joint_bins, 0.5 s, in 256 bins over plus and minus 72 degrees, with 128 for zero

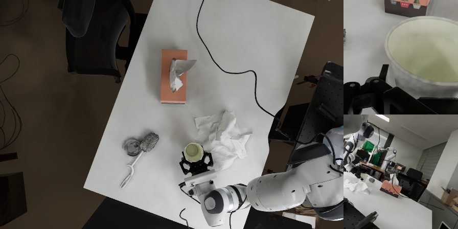R joints 34 62 15 -88 -84 101 -31, 580 287 53, 60 -68 -42, -75 -67 0, 88. Camera 708 237 1269, 2 -5 -100, -91 -41 0

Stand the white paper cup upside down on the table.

128 128 128 128 128 128 128 231
